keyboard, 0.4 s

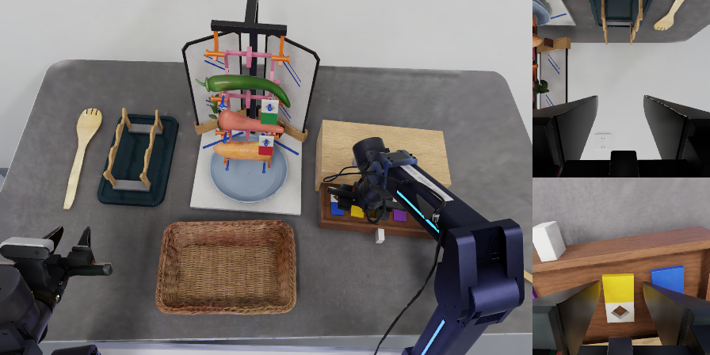R 245 812 357, 1 100 9, -97 -1 24, 41. L -299 611 221, 0 42 91, -100 0 0, 39. Camera 860, 3 88 48, 100 -4 0

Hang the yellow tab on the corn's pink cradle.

R> r1 w1 x4
